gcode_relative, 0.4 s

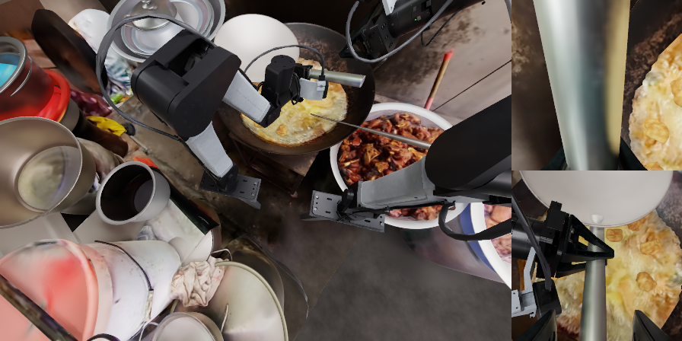R 338 -78 497, 29 64 -72, 94 -32 9, 49. L 389 2 368, 87 -42 -24, -32 -12 -94, 22. Camera -84 4 798, 26 19 -95, 24 -96 -12

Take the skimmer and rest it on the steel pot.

T1 G91 G1 X-0.3 Y-0.4 Z-0.5 A0.1 B-0.4 C0.2 S49.3
T2 G91 G1 X-0.7 Y0.2 Z-2.2 A0.4 B0.3 C-0.4 S0.0
